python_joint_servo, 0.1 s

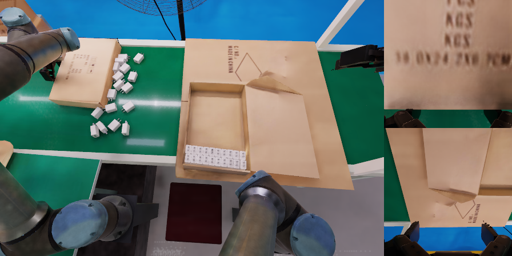R joints 46 -127 111 -95 -70 -40, 377 -356 427, 48 2 -87, -1 100 2, 88. L joints 108 -51 84 -126 -80 -72, 615 695 34, -1 17 -98, -100 -3 1, 88. Camera 70 -6 778, 37 4 -93, 6 -100 -2
right.servo_j([0.797, -2.212, 1.934, -1.665, -1.216, -0.692])
right.gripper.move(0.088)
left.servo_j([1.882, -0.889, 1.468, -2.207, -1.404, -1.262])
left.gripper.move(0.088)

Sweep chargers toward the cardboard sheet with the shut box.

left.servo_j([1.817, -0.934, 1.542, -2.227, -1.402, -1.327])
